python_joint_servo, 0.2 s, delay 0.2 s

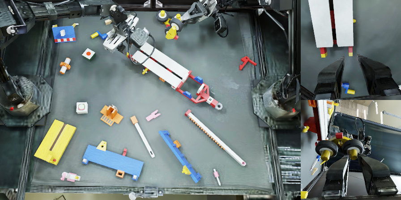R joints -65 39 7 -96 -103 -61, 264 -106 151, -63 77 8, -16 -23 96, 15. L joints 32 13 12 -15 59 73, 185 94 80, -14 -19 -97, -81 58 1, 26. Camera -362 5 993, 35 0 -93, 1 -100 0
right.servo_j([-1.136, 0.680, 0.123, -1.681, -1.799, -1.073])
right.gripper.move(0.015)
left.servo_j([0.558, 0.228, 0.204, -0.254, 1.034, 1.278])
left.gripper.move(0.026)

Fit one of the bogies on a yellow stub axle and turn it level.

right.servo_j([-1.136, 0.673, 0.126, -1.681, -1.799, -1.072])
right.gripper.move(0.000)
left.servo_j([0.548, 0.250, 0.231, -0.245, 0.975, 1.284])
